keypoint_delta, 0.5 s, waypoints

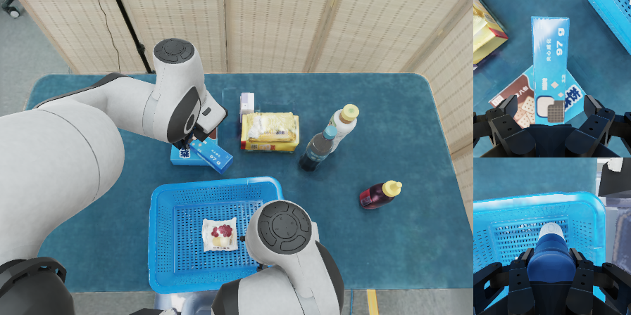R 64 698 47, 0 100 -1, -3 -1 -100, 44. L -104 717 345, 0 100 -1, -63 -1 -77, 83. Camera 854, 1 93 36, 100 -1 0

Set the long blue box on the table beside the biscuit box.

R498490498503500534501501470 L502549500503501504498501496
